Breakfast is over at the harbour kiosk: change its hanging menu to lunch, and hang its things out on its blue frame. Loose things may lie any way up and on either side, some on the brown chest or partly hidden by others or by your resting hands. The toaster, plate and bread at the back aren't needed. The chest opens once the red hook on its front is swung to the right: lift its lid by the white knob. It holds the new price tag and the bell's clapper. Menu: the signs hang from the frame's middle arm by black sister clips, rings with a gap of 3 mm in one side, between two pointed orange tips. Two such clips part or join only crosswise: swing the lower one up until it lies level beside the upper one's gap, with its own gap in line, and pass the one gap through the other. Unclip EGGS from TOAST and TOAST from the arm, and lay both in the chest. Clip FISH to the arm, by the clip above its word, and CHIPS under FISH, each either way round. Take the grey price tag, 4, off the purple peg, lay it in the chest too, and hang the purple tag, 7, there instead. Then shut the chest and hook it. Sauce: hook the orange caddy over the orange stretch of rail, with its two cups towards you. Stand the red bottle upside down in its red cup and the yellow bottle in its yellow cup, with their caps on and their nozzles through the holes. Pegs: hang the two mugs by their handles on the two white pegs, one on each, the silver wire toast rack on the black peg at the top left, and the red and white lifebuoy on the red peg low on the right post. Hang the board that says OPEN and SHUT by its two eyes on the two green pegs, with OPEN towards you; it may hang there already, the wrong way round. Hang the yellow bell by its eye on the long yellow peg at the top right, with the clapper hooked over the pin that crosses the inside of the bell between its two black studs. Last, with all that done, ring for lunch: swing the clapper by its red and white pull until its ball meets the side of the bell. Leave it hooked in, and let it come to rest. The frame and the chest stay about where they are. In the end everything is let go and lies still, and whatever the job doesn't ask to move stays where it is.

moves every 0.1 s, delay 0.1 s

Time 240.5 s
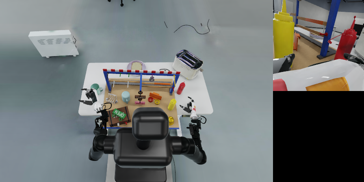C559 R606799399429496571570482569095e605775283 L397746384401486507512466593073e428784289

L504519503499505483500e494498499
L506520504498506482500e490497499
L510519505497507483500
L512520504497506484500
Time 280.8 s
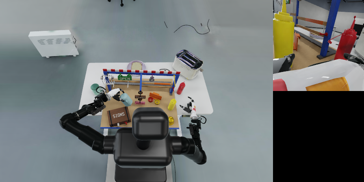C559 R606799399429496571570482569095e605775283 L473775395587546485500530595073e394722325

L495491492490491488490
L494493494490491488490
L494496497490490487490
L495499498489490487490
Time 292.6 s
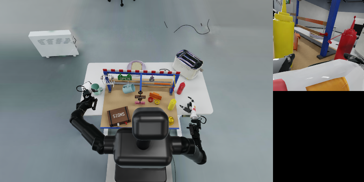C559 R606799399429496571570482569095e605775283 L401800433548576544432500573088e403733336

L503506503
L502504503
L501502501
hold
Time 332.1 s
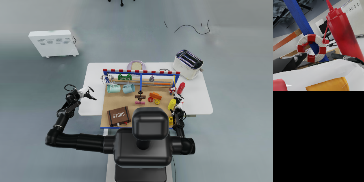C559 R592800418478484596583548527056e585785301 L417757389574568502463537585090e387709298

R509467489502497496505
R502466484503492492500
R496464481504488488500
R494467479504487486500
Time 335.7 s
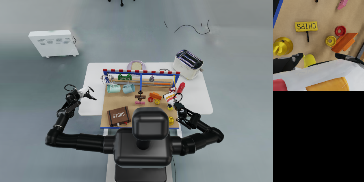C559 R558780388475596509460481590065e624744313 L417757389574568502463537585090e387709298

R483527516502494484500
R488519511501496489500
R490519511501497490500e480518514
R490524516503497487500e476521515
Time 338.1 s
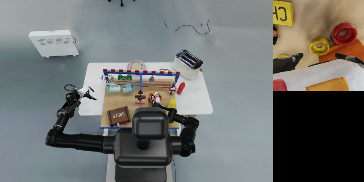C559 R546811405524596516444500583065e597759335 L417757389574568502463537585090e387709298

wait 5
R501506501
R502512502
R503511501
R503510500
R502510501
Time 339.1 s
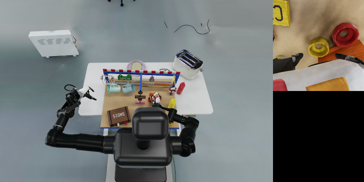C559 R546813406523596517444499583065e597759335 L417757389574568502463537585090e387709298

R503510500
R502508500
R502508500
R502509500
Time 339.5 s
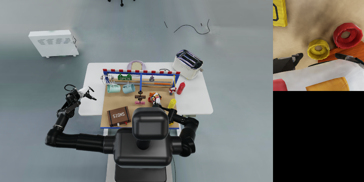C559 R547816407523596517444499583065e597760335 L417757389574568502463537585090e387709298

R502509500
R502507500
R501504499e500497503
R500503499e500497503
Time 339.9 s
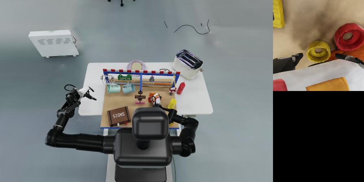C559 R547819407523596517444499583065e597760335 L417757389574568502463537585090e387709298

hold
hold
hold
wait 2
R500500500500500499460
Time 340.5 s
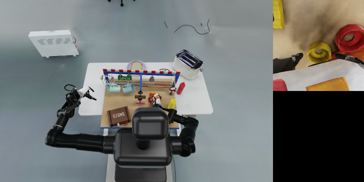C559 R547819407524596517444500583065e597759335 L417757389574568502463537585090e387709298

R500500500500500499460
R500500500500500500460
R501499500500500500460
R501499500500500500460
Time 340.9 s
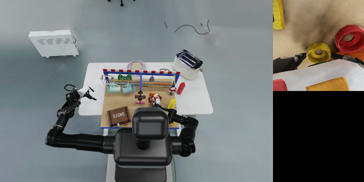C559 R547819407524596516444500583048e597759336 L417757389574568502463537585090e387709298

R500500500500499500460
hold
hold
hold
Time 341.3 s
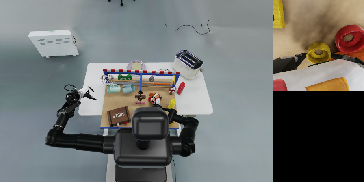C559 R548819407524596516443500582048e597759336 L417757389574568502463537585090e387709298

hold
R500490500
R500481500
R500480501
R501484501
R501492501
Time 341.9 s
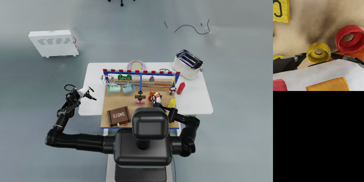C559 R548812407524596517443500582048e599757336 L417757389574568502463537585090e387709298

R500497501
hold
hold
R506489502498496500490
R512477504496492500490
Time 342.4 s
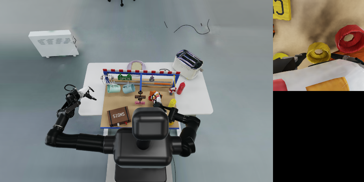C559 R548811407524596516442501581048e600754336 L417757389574568502463537585090e387709298

R519463510496488500490
R521456514495486501490
R523458516496488501490
R522464516496489501490
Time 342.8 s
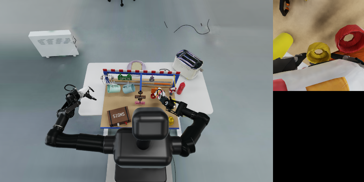C559 R554797410520597512428506569048e609739337 L417757389574568502463537585090e387709298

R519475514496491501490e508465499
R518482513497493501490e503472500
R511491508499497499490
R505496504
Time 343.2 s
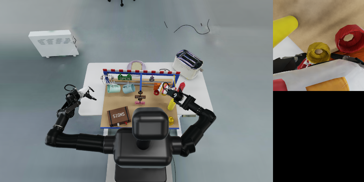C559 R561788415517598509419508559048e613727336 L417757389574568502463537585090e387709298

hold
hold
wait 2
R501501504
R501502509
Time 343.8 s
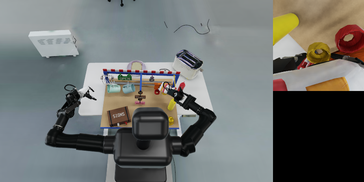C559 R561788416517598509419509559048e612726337 L417757389574568502463537585090e387709298

R502502512
R501502512500500501490
R501502511
R502503511e493494507
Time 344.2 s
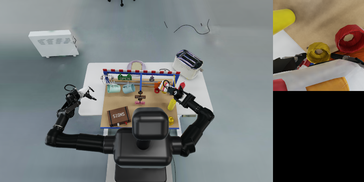C559 R561789420517598509419508559048e610726339 L417757389574568502463537585090e387709298

R501502506e495493505
R502499503
R500503500
R500507500
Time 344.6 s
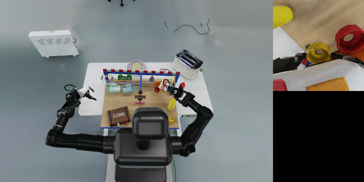C559 R562789422517598510419508559048e609725340 L417757389574568502463537585090e387709298

R500507499
R501507499501500500490
R501508500
R501508499501500500490
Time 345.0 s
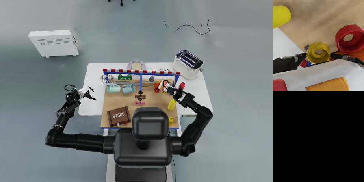C559 R561791422517598510419507559048e609726340 L417757389574568502463537585090e387709298

R501506501505500500490
R501507502508500500490e503499498
R501505501505500500490e501497499
R501501499
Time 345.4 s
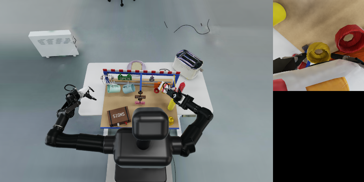C559 R561794422516597517419503559048e610727339 L417757389574568502463537585090e387709298

R500499500
hold
hold
R500500500500500500520
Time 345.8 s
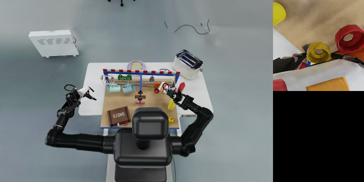C559 R562794422517597518419503559048e610727339 L417757389574568502463537585090e387709298

R501500500500500500520
R501500500500500500514
R500500500500500500505
hold
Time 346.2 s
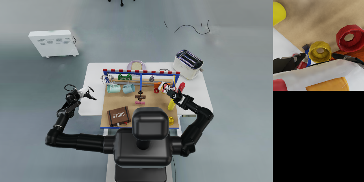C559 R562794422517597518419503559055e610727339 L417757389574568502463537585090e387709298

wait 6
R498489498
R496478496
R496476497
R497481498
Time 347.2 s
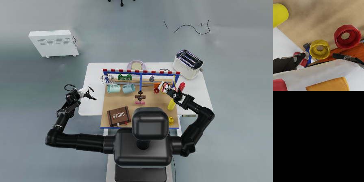C559 R560789421517597518419503559055e610725338 L417757389574568502463537585090e387709298

R499490499
R501496500
hold
hold
